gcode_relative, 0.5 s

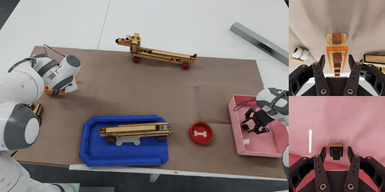R 407 -565 27, -9 24 -97, -95 -32 1, 55. L 550 540 50, 1 57 -82, -100 7 4, 58. Camera 0 -1 975, 51 1 -86, 6 -100 2

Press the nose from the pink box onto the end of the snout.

T1 G91 G1 X-0.3 Y-0.2 Z0.6 A0.1 B0.0 C0.1 S48.0
T2 G91 G1 X1.0 Y-0.4 Z0.2 A-0.4 B-0.2 C0.2 S49.3
